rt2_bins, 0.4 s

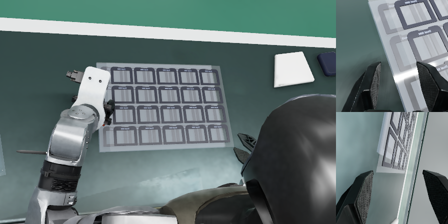R 185 -151 33, 78 52 -35, 29 20 94, 54. L 303 148 16, 61 -31 -73, -33 -94 12, 40. Camera -4 201 706, 36 -26 -90, -10 -97 24

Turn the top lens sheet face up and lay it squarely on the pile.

0 140 132 129 129 128 128 85 128 128 128 128 128 128 130
